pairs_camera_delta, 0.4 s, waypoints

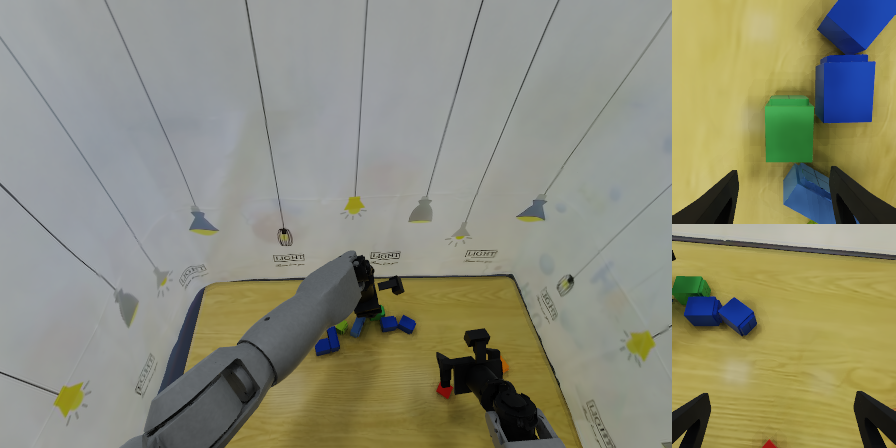R 287 307 783, -12 -16 98, 99 -10 10, 89. L 94 234 944, 24 60 76, 13 76 -64, 55. Base. Camera 931, 1 -64 -77

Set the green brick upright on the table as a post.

R: position x=+0 y=+0 z=+0 rotation rx=+0.0 ry=+0.0 rz=+0.1 grip=-1 | L: position x=+10 y=+17 z=+13 rotation rx=+0.0 ry=+0.1 rz=+0.3 grip=+1 | base forward=+0 left=+0 turn_left=+0.0
